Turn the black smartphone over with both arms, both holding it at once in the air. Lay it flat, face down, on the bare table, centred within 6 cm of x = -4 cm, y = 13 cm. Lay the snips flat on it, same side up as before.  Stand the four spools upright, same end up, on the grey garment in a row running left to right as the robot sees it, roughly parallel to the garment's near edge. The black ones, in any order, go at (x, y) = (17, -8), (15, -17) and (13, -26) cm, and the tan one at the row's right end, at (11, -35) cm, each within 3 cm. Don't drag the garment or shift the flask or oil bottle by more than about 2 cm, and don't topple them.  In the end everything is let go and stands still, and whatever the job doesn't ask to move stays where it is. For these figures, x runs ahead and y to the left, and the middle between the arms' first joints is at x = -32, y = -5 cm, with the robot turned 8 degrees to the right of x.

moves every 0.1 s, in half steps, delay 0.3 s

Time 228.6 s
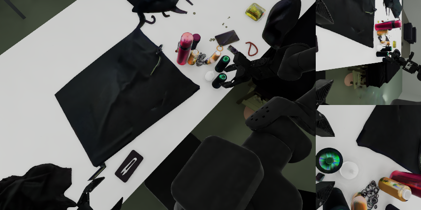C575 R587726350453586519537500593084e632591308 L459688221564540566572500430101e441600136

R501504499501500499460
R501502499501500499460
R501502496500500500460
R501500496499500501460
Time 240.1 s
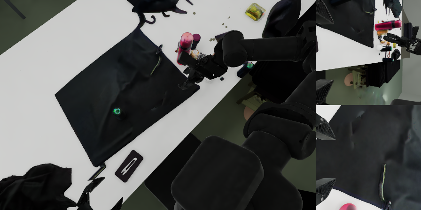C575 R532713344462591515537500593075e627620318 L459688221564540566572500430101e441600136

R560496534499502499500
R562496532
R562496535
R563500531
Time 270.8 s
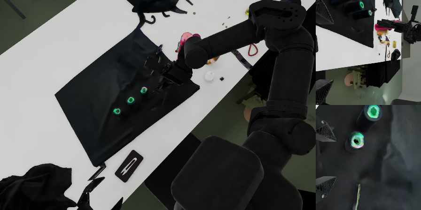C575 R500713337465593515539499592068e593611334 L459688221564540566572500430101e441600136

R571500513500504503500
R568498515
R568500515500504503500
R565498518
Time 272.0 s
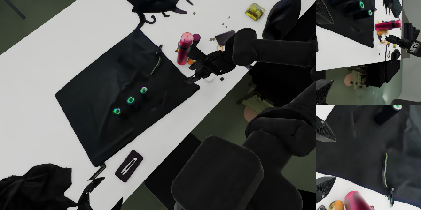C575 R540713351460590519542500591068e634621312 L459688221564540566572500430101e441600136

R529500564503504503505
R520498567503504503505e494506506
R516500565501502501506
R509498567
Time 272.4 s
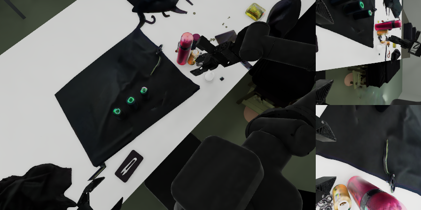C575 R548712364457588521543500590069e637623308 L459688221564540566572500430101e441600136

R506500541501502501500
R505502534
R506504535
R506502538501502501500
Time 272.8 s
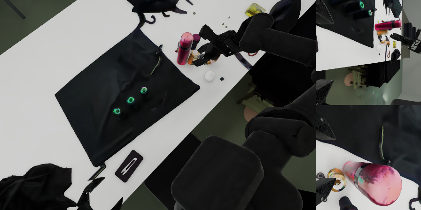C575 R551712376456587522544499590075e634622311 L459688221564540566572500430101e441600136

R505502526
R505508517
R504512516
R504514513
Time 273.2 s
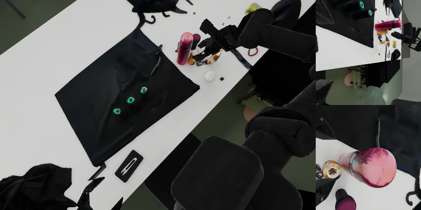C575 R551712382456587523545500589075e632621313 L459688221564540566572500430101e441600136

R505512511
R504510510
R504510510
R504512510
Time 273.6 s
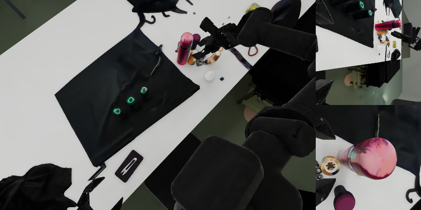C575 R552714386455586523545500589075e630621315 L459688221564540566572500430101e441600136

R503508506
R503506500
R500502497
R501502496
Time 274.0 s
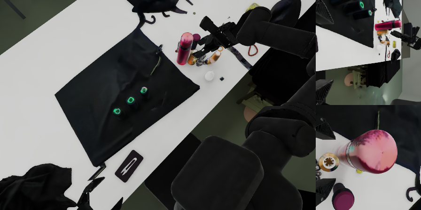C575 R552715388455586523545499589075e629620316 L459688221564540566572500430101e441600136

R501502496
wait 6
R500512500
R500526500
R504536501
R504534501
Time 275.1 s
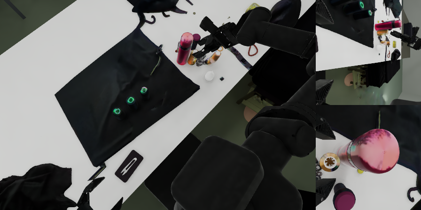C575 R552716388455586523545500589075e629620317 L459688221564540566572500430101e441600136

R504530501
R503518503
R504516501
R501514504
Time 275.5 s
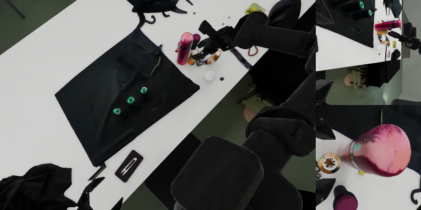C575 R552722388455586523545500589075e627620318 L459688221564540566572500430101e441600136

R503516503
R503516503
R503516503
R503516503
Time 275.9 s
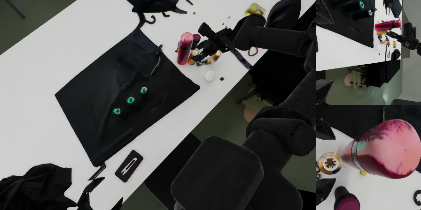C575 R552725388455587523545500589075e625620320 L459688221564540566572500430101e441600136

R503510503500500500460
R503504503500500500460
R501500501500500500460
R500500500500500500460
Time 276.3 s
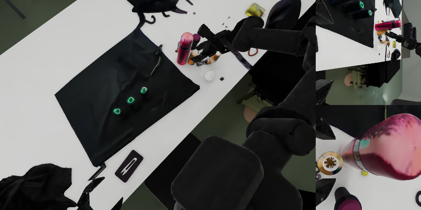C575 R552728388455587523545500589067e624619320 L459688221564540566572500430101e441600136

R500500500500500500460
R500500500500500500460
R500500500500500500460
hold
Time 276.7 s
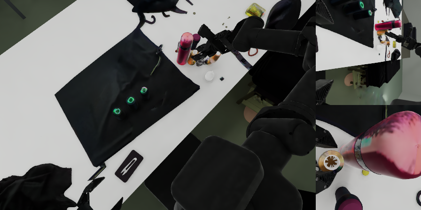C575 R553728388455587522545500589044e624619320 L459688221564540566572500430101e441600136

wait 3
R506468500
R511434500
R507396507
R504380507504500504490
R502386487504500504490
